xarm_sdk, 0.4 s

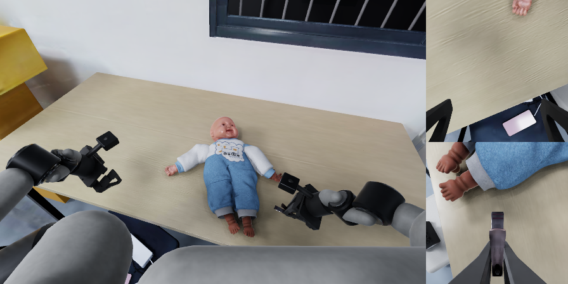R 348 -162 113, 24 42 -87, 86 -51 -1, 11. L 448 378 165, 43 -23 -87, -64 -76 -12, 89. Base. Camera 64 60 691, 70 0 -71, 0 -100 0
right.set_servo_cartesian([347.6, -161.5, 113.2, -179.3, -29.2, 59.1])
right.set_gripper_position(103)
left.set_servo_cartesian([448.1, 377.9, 165.0, -172.1, -28.3, -44.2])
left.set_gripper_position(843)
base.move(0.0, 0.0, 0.0)

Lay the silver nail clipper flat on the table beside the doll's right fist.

right.set_servo_cartesian([370.1, -122.2, 128.0, -180.4, -29.7, 63.0])
right.set_gripper_position(73)
